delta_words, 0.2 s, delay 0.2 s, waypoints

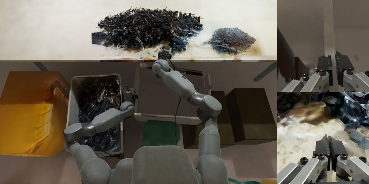R 193 1039 785, 26 57 78, 95 -1 -32, 5. L -51 1267 564, 11 71 70, 99 -7 -9, 5. Camera 1046, -1 91 40, 100 1 0

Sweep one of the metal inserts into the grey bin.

R left 1 down 2 near 6 tipaway 0 open 1 L up 2 away 1 tipright 1 close 5
